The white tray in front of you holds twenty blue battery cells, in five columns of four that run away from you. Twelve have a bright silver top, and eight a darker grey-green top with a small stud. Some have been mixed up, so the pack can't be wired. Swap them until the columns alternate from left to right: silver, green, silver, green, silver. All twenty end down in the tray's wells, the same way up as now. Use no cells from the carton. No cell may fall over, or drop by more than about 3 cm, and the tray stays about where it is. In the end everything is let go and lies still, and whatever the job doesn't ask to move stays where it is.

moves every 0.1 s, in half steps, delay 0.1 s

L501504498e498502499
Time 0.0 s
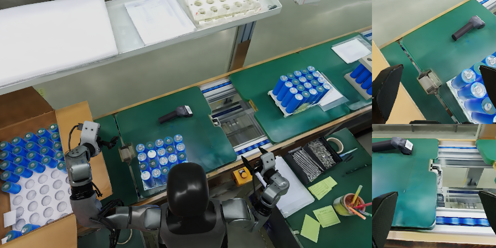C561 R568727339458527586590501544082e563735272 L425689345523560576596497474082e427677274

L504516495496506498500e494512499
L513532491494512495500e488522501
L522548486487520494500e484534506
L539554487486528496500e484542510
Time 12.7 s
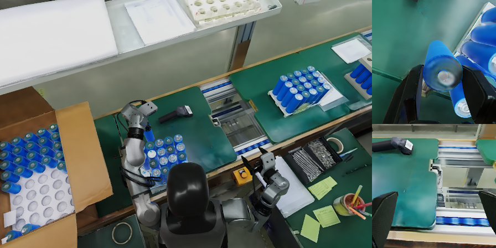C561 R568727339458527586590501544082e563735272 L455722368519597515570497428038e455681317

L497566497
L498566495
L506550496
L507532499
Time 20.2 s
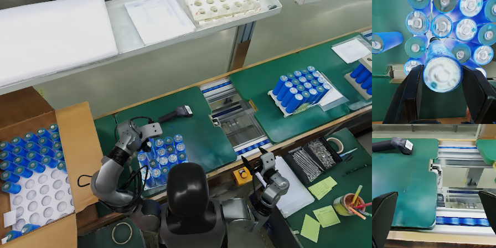C561 R568727339458527586590501544082e563735272 L461708339523597505540496408038e440663293

L505448504503456497490
L503440503505458498490
L504434502503458497490
L502454501503472497490
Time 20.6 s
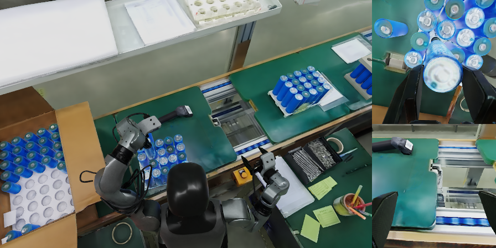C561 R568727339458527586590501544082e563735272 L461700339521597512562496421038e444659293

L499474502503486499490
L487488499504490500490
L479488497504486500490
L459488493504476502490
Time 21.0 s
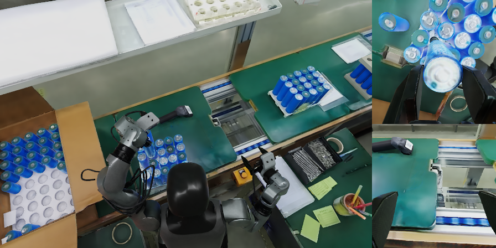C561 R568727339458527586590501544082e563735272 L461697339521597513570495428038e446657292

L444490488504466502490
L432492485504460502490
L433492483504460502490
L430494484503466503490
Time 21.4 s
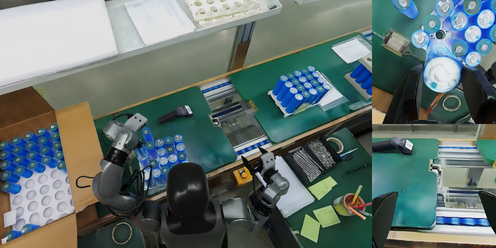C561 R568727339458527586590501544082e563735272 L451696337518597518582495444038e443658289

L431494482503472503490
L447506485501484503490
L461516489501494503490
L484534482503508503490
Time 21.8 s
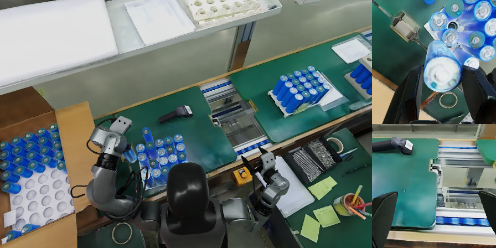C561 R568727339458527586590501544082e563735272 L441698333515597520590494457038e439660285

L498544475504516506490e455544478
L510548474504528506490
L514548478506538507490
L511548481506542507490
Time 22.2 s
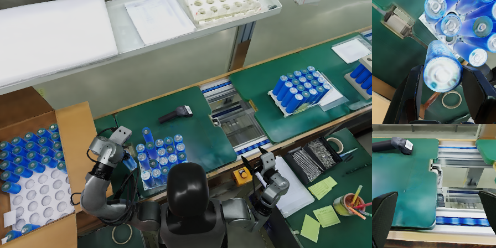C561 R568727339458527586590501544082e563735272 L440707328518597518586493449038e432668282

L512540483506542505490
L507528490504532506490
L506520492504530506490
L504516495504528506490
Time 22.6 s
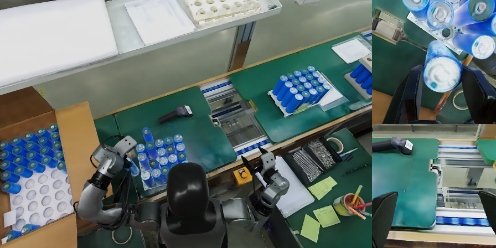C561 R568727339458527586590501544082e563735272 L441716325521597515574494433038e427676278

L504514495505526504490
L503508497505522504490
L503506497505522504490
L503506499503522503490
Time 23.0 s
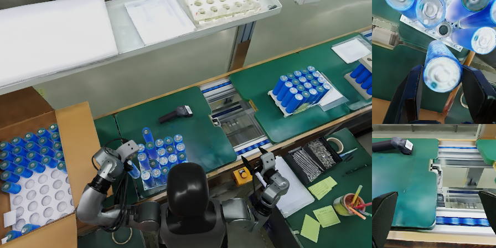C561 R568727339458527586590501544082e563735272 L442719323523597512565494424038e425680276

L503506499503524503490
L503506499503524503490
L501504498503518503490
L500500500503510503490
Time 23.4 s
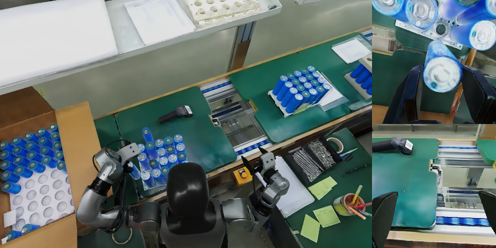C561 R568727339458527586590501544082e563735272 L442721322525596511556495417038e425683275

L499496502503504503490
L501494503
L501494503
L501494503
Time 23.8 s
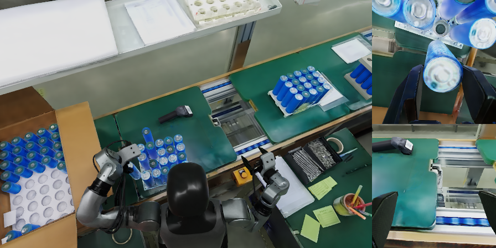C561 R568727339458527586590501544082e563735272 L442722322524596510554495416038e424683275

L501494503
L499496502
hold
hold
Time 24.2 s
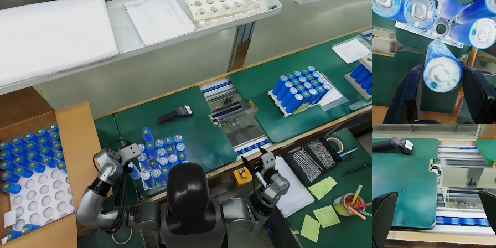C561 R568727339458527586590501544082e563735272 L442722322524597511553496416038e424683275

hold
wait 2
L508500501498512504490
L516502503496522505490
L524506504496532505490
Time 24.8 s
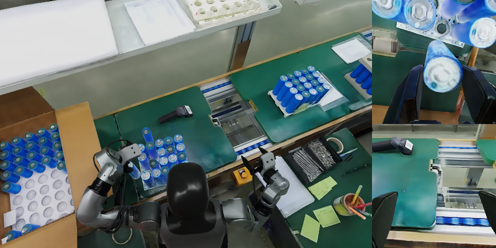C561 R568727339458527586590501544082e563735272 L443721323522597510550498413038e425682276

L525512503496536500490
L523512504496538498490
L523512504497538497490
L521510503497538497490
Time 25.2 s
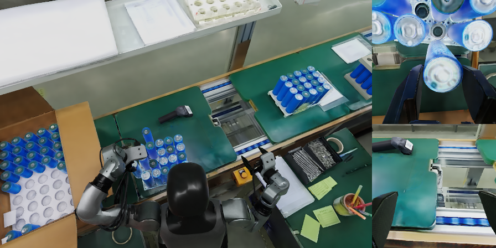C561 R568727339458527586590501544082e563735272 L447722324521598504529498404038e426679277

L521510503499538497490e499504513
L521508503499538497490e501506513
L522502505502540496490
L519490511511540496490
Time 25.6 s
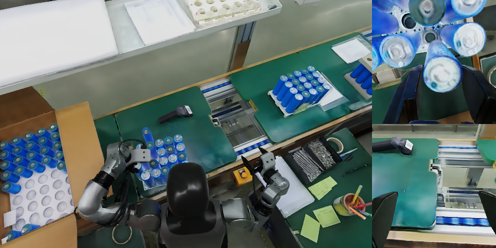C561 R568727339458527586590501544082e563735272 L450725323523597496507494400038e426679279

L516498503509540495490
L514506498509538495490
L512508499509538495490
L510512498508538497490
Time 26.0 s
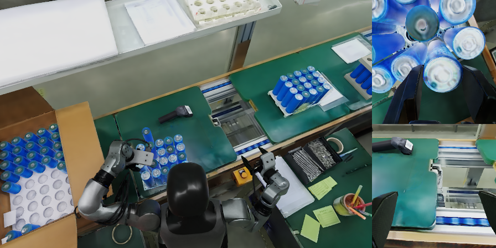C561 R568727339458527586590501544082e563735272 L453724324524597496482500402038e426679280

L508516497508538497490
L504518495506528496490
L500518496504518495490
L500518496504512495490
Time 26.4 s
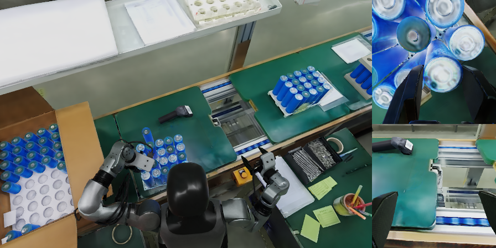C561 R568727339458527586590501544082e563735272 L454726323523597496462505408038e425680280

L500520496504510495490
L500516496502508495490
L501510498
L503506499
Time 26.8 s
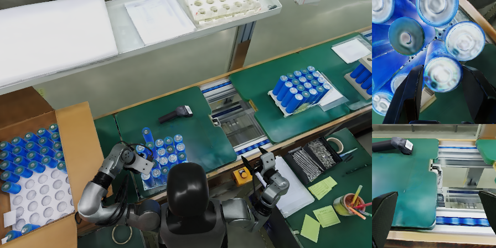C561 R568727339458527586590501544082e563735272 L454729323524597497455508411038e425682279

L503504499
hold
hold
hold
